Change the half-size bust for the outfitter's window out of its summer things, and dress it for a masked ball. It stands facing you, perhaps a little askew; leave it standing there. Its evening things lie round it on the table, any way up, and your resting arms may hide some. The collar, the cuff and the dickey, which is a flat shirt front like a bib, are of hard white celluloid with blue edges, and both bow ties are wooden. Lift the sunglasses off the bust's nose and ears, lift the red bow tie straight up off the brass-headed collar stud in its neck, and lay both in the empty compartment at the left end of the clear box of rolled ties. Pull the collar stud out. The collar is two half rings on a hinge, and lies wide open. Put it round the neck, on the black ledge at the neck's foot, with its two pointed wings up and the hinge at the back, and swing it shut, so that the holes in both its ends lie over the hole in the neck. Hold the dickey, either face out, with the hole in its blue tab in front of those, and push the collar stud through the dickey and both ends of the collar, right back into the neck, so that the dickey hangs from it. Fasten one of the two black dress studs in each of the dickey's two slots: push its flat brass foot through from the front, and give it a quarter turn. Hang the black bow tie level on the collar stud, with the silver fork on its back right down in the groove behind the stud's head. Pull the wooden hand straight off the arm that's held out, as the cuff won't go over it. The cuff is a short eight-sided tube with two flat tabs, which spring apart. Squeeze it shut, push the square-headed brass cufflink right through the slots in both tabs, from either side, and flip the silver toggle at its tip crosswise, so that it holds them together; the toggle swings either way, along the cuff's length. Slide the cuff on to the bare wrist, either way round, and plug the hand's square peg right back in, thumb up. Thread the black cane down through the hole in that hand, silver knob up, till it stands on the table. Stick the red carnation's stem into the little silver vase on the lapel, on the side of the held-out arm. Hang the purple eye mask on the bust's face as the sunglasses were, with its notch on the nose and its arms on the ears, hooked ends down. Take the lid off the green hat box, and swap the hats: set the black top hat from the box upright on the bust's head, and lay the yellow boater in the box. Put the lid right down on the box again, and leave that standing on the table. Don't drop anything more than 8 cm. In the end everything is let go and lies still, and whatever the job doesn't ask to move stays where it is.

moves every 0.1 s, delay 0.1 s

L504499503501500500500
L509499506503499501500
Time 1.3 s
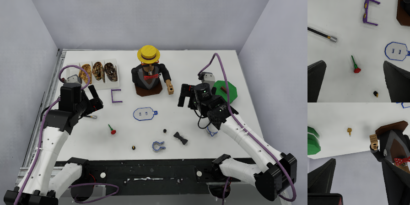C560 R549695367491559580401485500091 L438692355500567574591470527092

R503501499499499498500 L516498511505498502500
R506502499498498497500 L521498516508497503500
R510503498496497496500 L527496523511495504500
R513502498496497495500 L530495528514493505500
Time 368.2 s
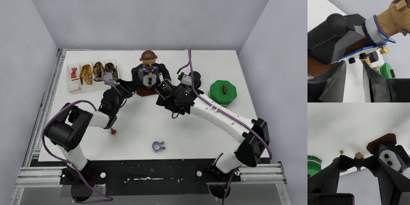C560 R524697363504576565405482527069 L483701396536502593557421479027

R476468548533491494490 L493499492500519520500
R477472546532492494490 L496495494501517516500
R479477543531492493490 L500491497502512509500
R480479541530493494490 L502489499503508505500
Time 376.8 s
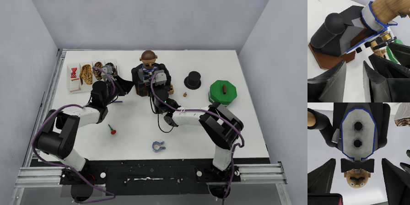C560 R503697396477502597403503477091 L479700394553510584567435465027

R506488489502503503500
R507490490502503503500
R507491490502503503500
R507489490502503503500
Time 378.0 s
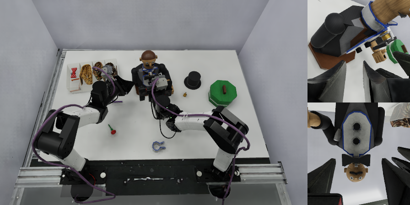C560 R504697389477502597403503477091 L479700394553510584567435465027

R503491500502502502500
R501496500
hold
hold
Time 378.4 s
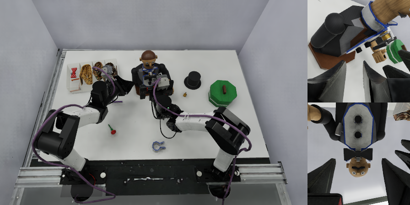C560 R505694389479499598402501479091 L479700394553510584567435465027

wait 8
R502503501498499499500
R506505502496498497500
R510508503493496495500
R512508502491494493500
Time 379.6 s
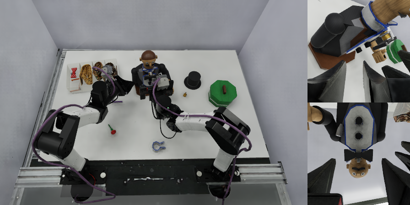C560 R505695389479501598402503479091 L479700394553510584567435465027

R521508503488491491500
R525511503484487489500
R530516503481483487500
R533522502478481485500
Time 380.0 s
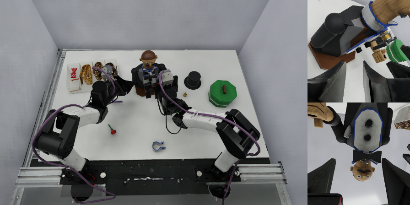C560 R512694391474511596404508473091 L479700394553510584567435465027

R528524500478479485488
R521523499478477485488
R515519498479477487478
R516518497480477488487
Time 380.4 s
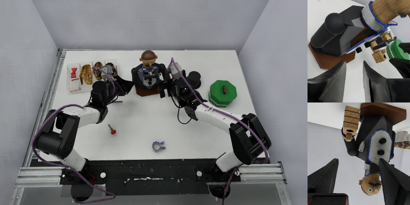C560 R524700394464533587410514458078 L479700394553510584567435465027

R519519496480478488478
R522523496480478488487
R522526496479478488478
R521530495479478488487
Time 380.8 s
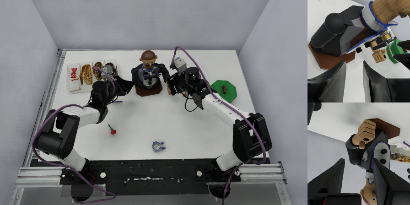C560 R531701395457548576419516444055 L479700394553510584567435465027

R522531493478478488481
R523531492478479488489
R525531493478479489492
R525532493480480490500
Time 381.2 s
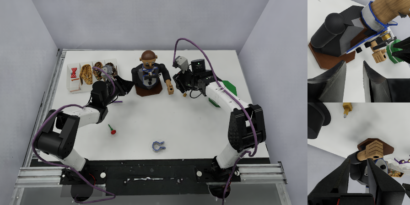C560 R540709397453568556433514427033 L479700394553510584567435465027

R522529492482482492500
R518526491483485494500
R513520492486487495500
R510516494488489497500
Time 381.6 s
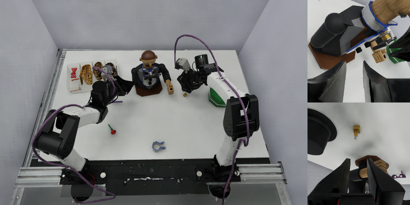C560 R548717398454580539445509417033 L479700394553510584567435465027

R509515494489490498500
R507512494490493499500
R506510495492494500500
R505509496492496501500
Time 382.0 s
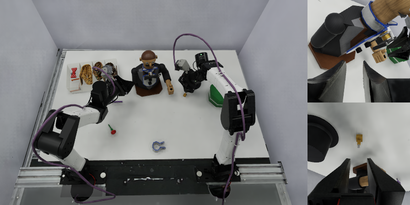C560 R551720398456585530452507413033 L479700394553510584567435465027

R505509498493496501500
R506509500493497501500
R505509498493497501500
R503507496494498502500
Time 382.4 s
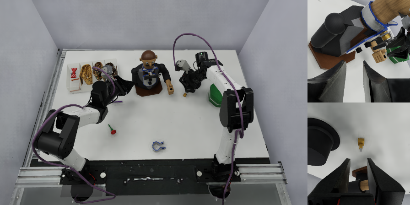C560 R552722399457586527455505411033 L479700394553510584567435465027

R501504495495499503500
R500503495495500503500
R500503496495500503500
R500503496495500503500
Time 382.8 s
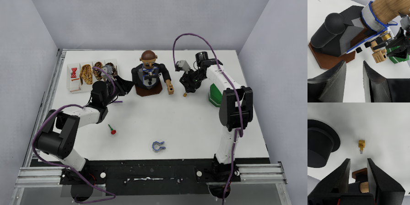C560 R553722399457587525456505410033 L479700394553510584567435465027

R500503496496500503500
R499502497497500502500
R498501497
R498500499
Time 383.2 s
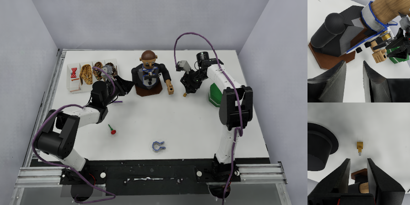C560 R553723398456587522456501410033 L479700394553510584567435465027

hold
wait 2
R498503502
R497507503501500500500
R495513504
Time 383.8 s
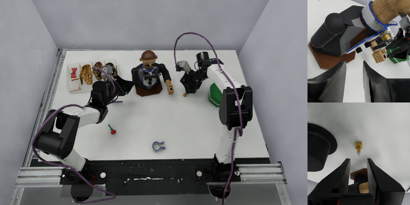C560 R553723398455587521456499410033 L479700394553510584567435465027

R493517505
R494516504
R495518502
R494519499
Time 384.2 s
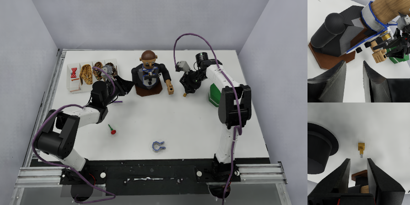C560 R553726400455586523456501410033 L479700394553510584567435465027

R494519499
R494519498
R495518498
R495517498
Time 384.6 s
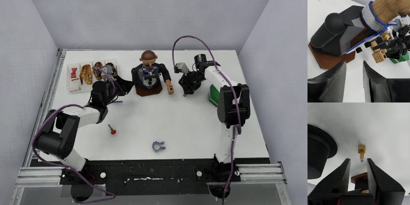C560 R552729400455586523457501410033 L479700394553510584567435465027

R495517497
R496515497
R497512496
R498510496
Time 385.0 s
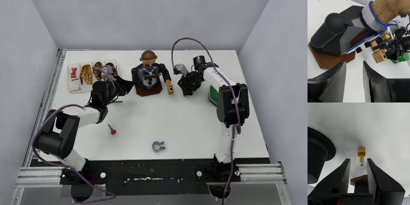C560 R551732400455586523457501410033 L479700394553510584567435465027

R498509496
R498509495
R498508495
R499506496
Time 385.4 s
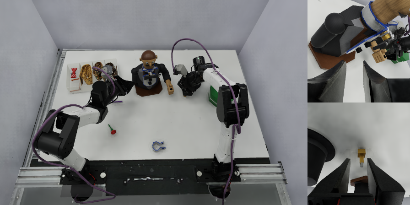C560 R551733400455586523457501410033 L479700394553510584567435465027

R500503499499501499468
R501500501500501499468
R502500501500500499480
R502500501500500499494
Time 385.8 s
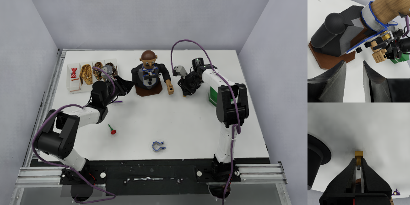C560 R550734399454586522456499410008 L479700394553510584567435465027

R502500501500500499494
R502500501500500499494
R502500501
R502500501
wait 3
R501496500
R501492499
R501485498
R500477498
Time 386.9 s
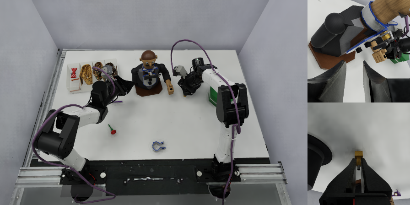C560 R550734399456587522455500410008 L479700394553510584567435465027

R498469500
R498463502
R498468501
R498476498
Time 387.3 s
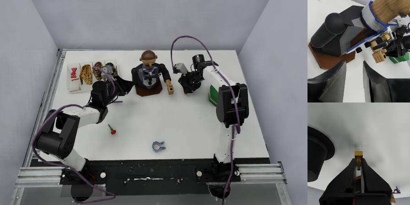C560 R550729400456587521455499411008 L479700394553510584567435465027

R498485495
R499487495
R499487498
R498486499503499502493
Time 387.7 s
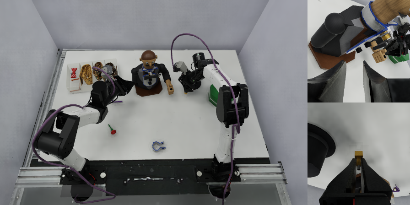C560 R551727399457588520455498411008 L479700394553510584567435465027

R498486499503499502493
R497487500503499502493
R498489500503499502493
R498495499
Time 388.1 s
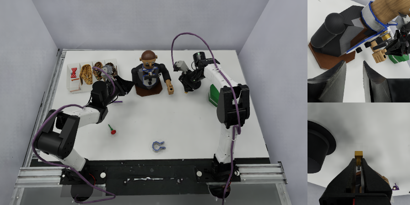C560 R551725399456587522455500411008 L479700394553510584567435465027

R498500499
R498504498
R498504498
R498504498
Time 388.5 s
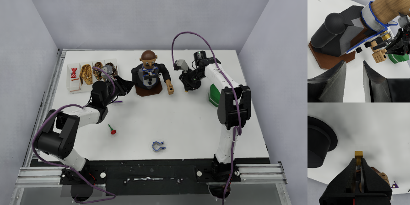C560 R550723400456587523456501410008 L479700394553510584567435465027

R499504499
R499504499
R500503500
R500503500
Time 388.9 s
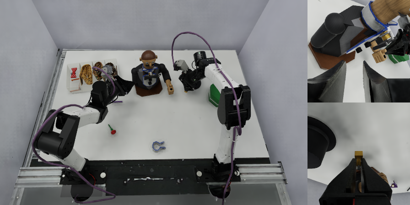C560 R550723399455586522456500410008 L479700394553510584567435465027

R500502501
R500502502
R500501502
hold
hold
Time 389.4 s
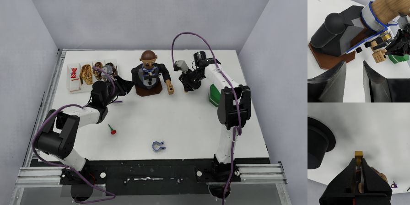C560 R550723399455586522456500410008 L479700394553510584567435465027

hold
R500502500 L502499497501500502500
L503499494503501503500
R497499497498501501493 L505499490505502506500
R494496494497501502493 L505498486508502509500
R489490489495502504493 L508495477512504513500
R486485484493503506493 L510490471517505516500
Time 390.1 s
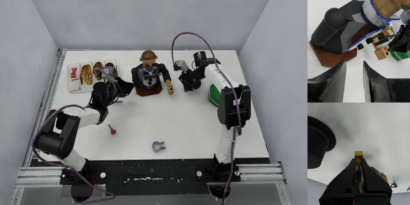C560 R550723399454586522456500410008 L480702392554512583569438463027

R478475478491504510493 L510486469519505518500
R472466474490505513493 L509486471520504518500
R472461476491505513493 L507488477518503516500
R468455476492506515493 L504492479516502516505
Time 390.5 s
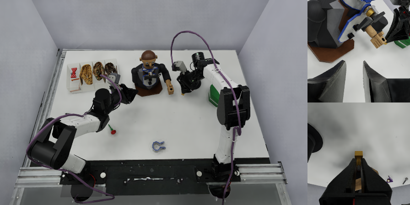C560 R545722394449584516455489411008 L485700382559509580574455450027

R466454475492506516493 L503495480515501515505
R466456474491506517493 L503495480514501514500
R463458472490506518493 L504496478514502515500
R463461470489506518493 L505496478515502515500
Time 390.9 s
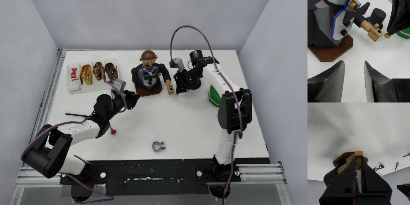C560 R535712389438578513454478414008 L487699376562507579576471442031

R466467470489505517493 L504497479514502515500
R464469470489505518493 L504498479513502515507
R463469472489505519493 L502498479513501515507
R465471476490505518493 L501499481512501514506
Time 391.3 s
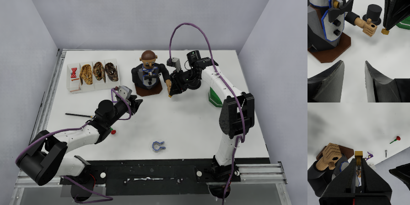C560 R526705381428569509455463419008 L490697369565505576576488436035

R463470475491505518493 L502500478513501515500
R462470475491505519493 L503500477513501516500
R464471475491505518493 L504501476513501516500
R466473478492504518493 L502500479512501515500
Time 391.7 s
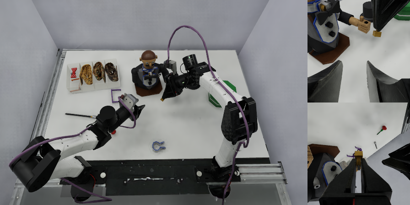C560 R516701373419559506458449425008 L493696362568504573573505432038

R471476482493504517493 L499501484511500514500
R475481484494504515493 L497503487509499513500
R479482487495503513493 L497504489508499511500
R482482491497502511493 L497504491507499509500
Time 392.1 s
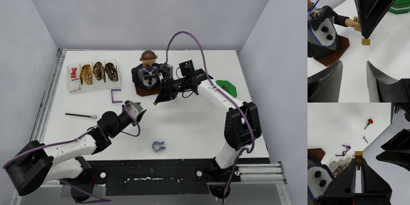C560 R508698366413549504463438431008 L495695357570504572570520431038

R485482493498502509493 L497504493505499507500
R488485493498501507493 L497502494504499506500
R490487492498501506493 L498501494504499504500
R491488491498501506493 L498500493504499504500
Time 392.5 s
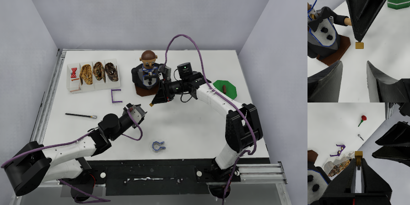C560 R504697364410543504465434434008 L496695355570505571568527432038

R492489491498501506493 L498500493504500504500
R492489491498501505493 L498500494504500503500
R494488495499500505493 L497500496503499502500
R495488497500500504493 L497502497502499502500
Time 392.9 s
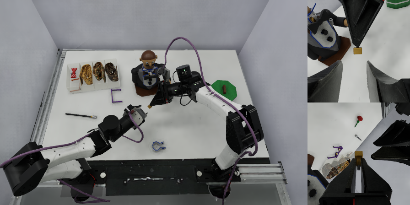C560 R502697362409541503467431436008 L496695353570505571567530432038

R497489498501500503493 L497501498
R498491498 L497501498
R499491498 L497501498
R499491498 L497501498
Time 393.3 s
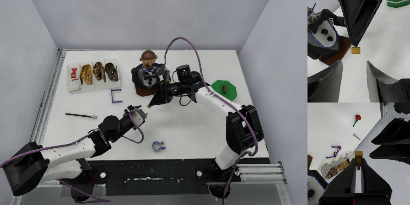C560 R502696361408540503468430436008 L496695353570505571566531432038

R499492498 L498500499
R499494498
R499498498
hold
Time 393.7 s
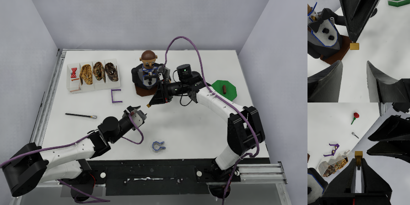C560 R502694361408538503469430435008 L495695353570505572567532433038

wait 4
L503499502
L505499504
L506499506500499499500
L508499508
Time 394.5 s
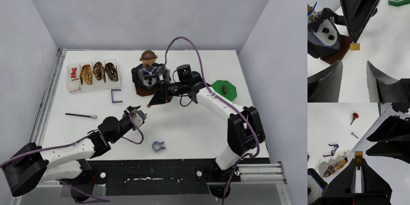C560 R502694361408538503469430436008 L495696353570506572566533433038

L509495510
L510490511502499497500
L511485512503499496500
L512482512503500495500
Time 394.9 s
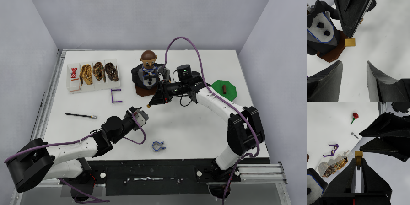C560 R502694361408538503469430436008 L496700354569510572566533432038

L512480513504500495500
L512481512504500495500
L513482512503500495500
L512483512503500496500
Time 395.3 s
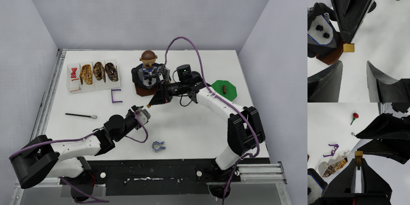C560 R502694361408538503469430436008 L498700355569509572566533432038

L510483511503500496500
L508483509503500495500
L506483508503500495500
L506483508503500496500
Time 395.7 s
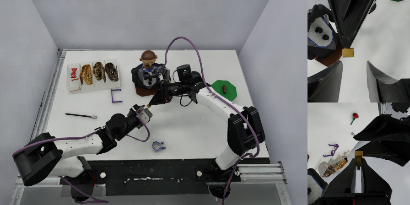C560 R502694361408538503469430436008 L500700356569509572566533432038

L506484507503500496500
L506485507503500496500
L505487506502500496500
L502491504
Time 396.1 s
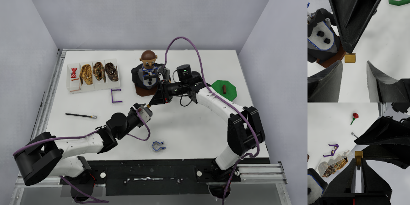C560 R502694361408538503469430436008 L501697357569507572567533433038

L501495502
hold
hold
hold
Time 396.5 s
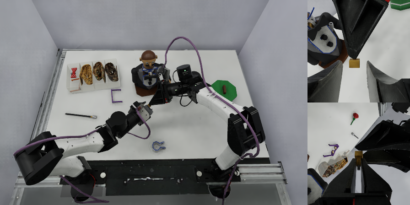C560 R502694361408538503469430436008 L501696359569505572567532434038

hold
L500501499500500500461
L500501500500500500461
L500501500500500500475
L500501500500500500485
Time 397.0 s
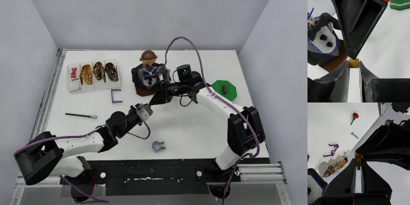C560 R502694361408538503469430436008 L501696358569505572567532433016

L500501500500500500485
L500501500500500500485
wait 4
R500500501500500500525
R500501500500500500525
R504500501500500500523
R507498501
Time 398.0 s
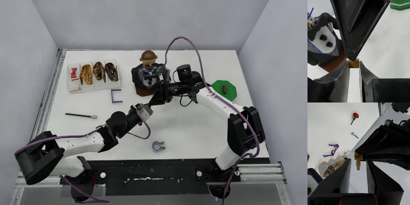C560 R502694361408538503469430435031 L501696359569505572567532433016

R511497501
R513496499
R516494498
R517491497
